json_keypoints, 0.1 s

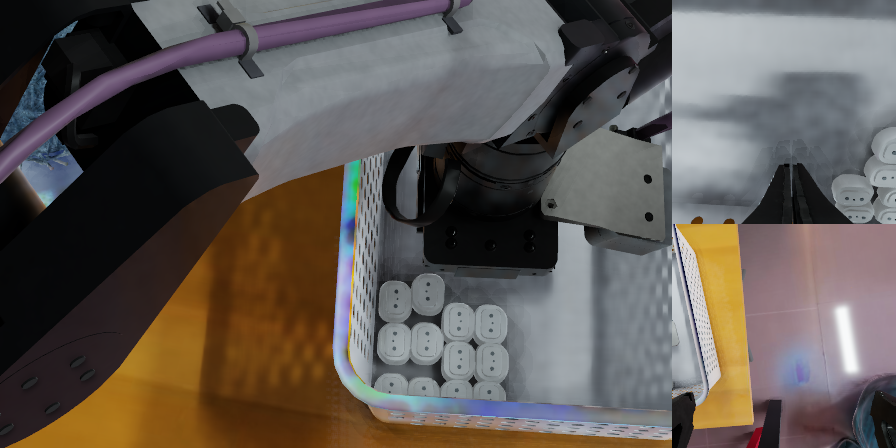R 273 -270 300, 45 1 -89, 2 -100 0, 90. L 304 1 29, 2 4 -100, -97 -25 -3, 1. Camera 25 -6 770, 33 10 -94, 29 -96 0
{"right": {"points": [218.8, -271.1, 407.3, 271.3, -215.3, 299.9, 273.8, -324.8, 300.1]}, "left": {"points": [301.5, -4.0, 148.7, 293.7, -1.4, 28.5, 314.2, 3.9, 29.1]}}

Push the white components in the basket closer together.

{"right": {"points": [218.8, -271.1, 407.4, 271.3, -215.2, 300.0, 273.9, -324.8, 300.2]}, "left": {"points": [290.1, -6.6, 138.0, 278.6, 0.9, 18.3, 298.6, 5.7, 18.5]}}
